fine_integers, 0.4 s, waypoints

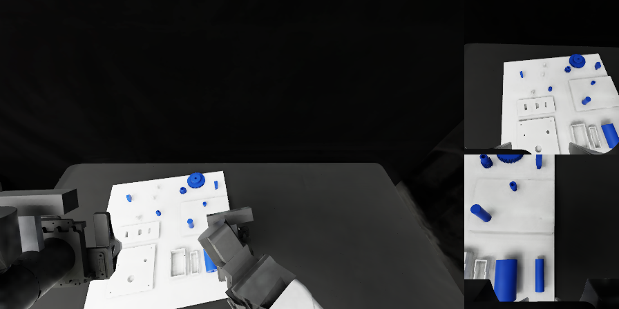R 344 2 61, 55 10 -83, 19 -98 1, 32. L 333 257 217, 73 2 -68, 3 -100 0, 74. Camera 217 17 621, 65 -3 -76, -2 -100 2
34361,161,6126,-29458,-2890,-8975,3216,33298,25672,21677,-28703,-466,-12514,7400

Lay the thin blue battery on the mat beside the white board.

36799,1140,2725,-29332,-2981,-8887,3222,33295,25672,21670,-28704,-466,-12511,7400
